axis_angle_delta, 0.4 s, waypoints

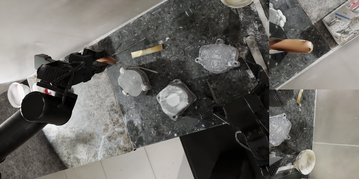R 279 -216 165, 83 14 -54, 16 -99 -2, 103. L 456 150 129, 21 -6 -97, 80 -56 21, 25. Camera 246 -295 851, 9 45 -89, -31 -83 -46

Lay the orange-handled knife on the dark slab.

left position: 6.0 -2.4 -2.8; rotation: -0.13 -0.01 0.99 26.1; gripper: 1.3
